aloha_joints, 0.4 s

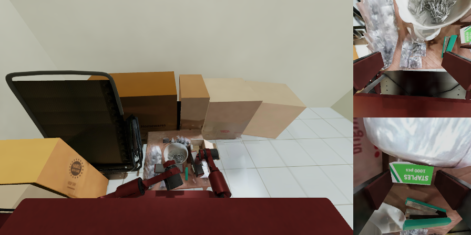R joints 118 -111 -76 -49 -25 68 80, 473 -139 19, 12 2 -99, -97 -23 -12, 65. L joints -96 -106 161 -85 16 101 -69, 403 47 152, 27 6 -96, 1 -100 -6, 92. Torso joints 270. Base. Camera 93 0 949, 71 0 -70, 0 -100 0
[-1.673, -1.858, 2.809, -1.492, 0.284, 1.755, -1.200, 1.00, 2.054, -1.935, -1.320, -0.854, -0.436, 1.180, 1.393, 0.70, 0.270, 0.000, 0.000, 0.000]

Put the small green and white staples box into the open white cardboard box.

[-1.673, -1.858, 2.809, -1.492, 0.284, 1.755, -1.200, 0.99, 2.054, -1.931, -1.320, -0.848, -0.432, 1.178, 1.391, 0.65, 0.270, 0.000, 0.000, 0.000]
